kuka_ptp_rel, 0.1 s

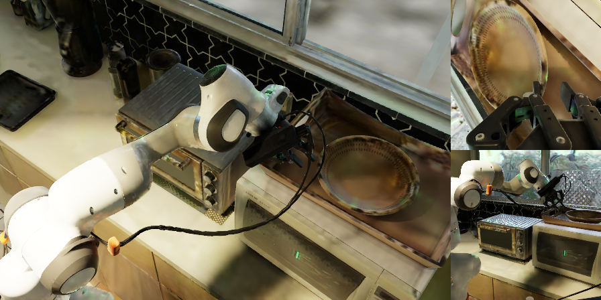R joints 35 -12 -43 -103 -41 124 -38, 615 -225 661, 41 -51 -76, -52 56 -65, 33. Camera -81 -605 1579, 48 45 -75, 68 -73 0

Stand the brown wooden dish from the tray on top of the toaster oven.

PTP_REL {A1 -0.07, A2 0.29, A3 -0.33, A4 0.14, A5 0.44, A6 0.26, A7 -0.33}
GRIP(33.0)
